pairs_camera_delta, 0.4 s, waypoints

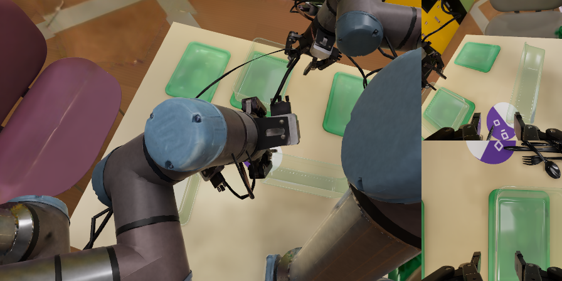R 246 -209 810, -17 36 92, -91 -41 -1, 47. L 112 -4 565, 47 1 88, 9 99 -6, 45. Camera 769, 0 -42 -91

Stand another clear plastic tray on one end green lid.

R: position x=+1 y=-4 z=-4 rotation rx=+0.3 ry=+0.1 rz=+0.0 grip=-1 | L: position x=-111 y=-27 z=+80 rotation rx=-0.1 ry=-3.8 rz=+9.3 grip=+1
